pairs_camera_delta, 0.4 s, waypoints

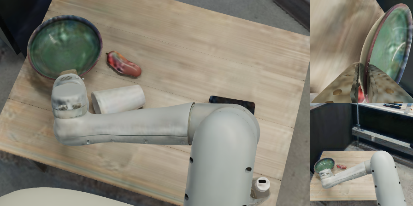R -228 -71 1328, -15 -36 92, -17 -91 -39, 7. Camera 1289, 0 -35 -94

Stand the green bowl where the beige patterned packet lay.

position x=+42 y=+12 z=-83 rotation rx=+1.2 ry=-0.1 rz=+0.1 grip=-7
